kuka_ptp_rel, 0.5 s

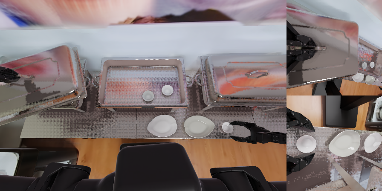R joints 18 -101 51 -68 -23 -62 17, 219 -509 72, 22 53 -82, 97 -5 22, 68. L joints 26 105 35 -57 37 0 -101, 405 575 420, 16 -44 -88, -94 -33 0, 10. Camera 147 6 903, 33 3 -94, 0 -100 -3

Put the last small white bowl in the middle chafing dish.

R: PTP_REL {A1 8.13, A2 -4.67, A3 -4.21, A4 -2.82, A5 -22.21, A6 10.43, A7 16.61}
R: GRIP(90.2)
L: GRIP(0.0)
